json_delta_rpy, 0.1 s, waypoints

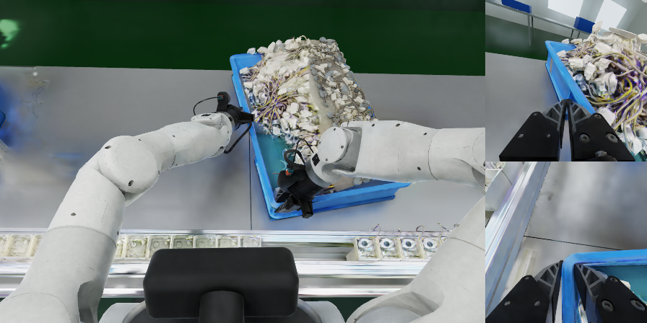R 357 -132 86, -12 47 -87, 98 17 -5, 15. L 700 -29 69, 80 -34 -49, -23 -93 28, 0. Camera -5 -6 850, 55 -3 -84, -1 -100 3

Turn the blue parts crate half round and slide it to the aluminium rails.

{"right": {"position": {"x": -2.4, "y": -2.4, "z": -2.0}, "rotation": {"roll": -0.7, "pitch": 0.1, "yaw": -0.3}, "grip": 0.17}, "left": {"position": {"x": 0.5, "y": -2.8, "z": -2.4}, "rotation": {"roll": 0.5, "pitch": -0.2, "yaw": 0.3}}}
